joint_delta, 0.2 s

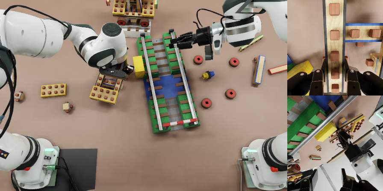R joints 9 13 17 -129 95 125 76, 466 -101 220, 0 93 -37, -81 21 54, 50. L joints -24 22 -21 -126 14 145 140, 394 141 58, -1 0 -100, 26 97 0, 32. Camera -93 19 1035, 35 1 -94, 0 -100 -1

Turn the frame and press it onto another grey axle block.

R500500500500500500500501 L501513502504503502506468
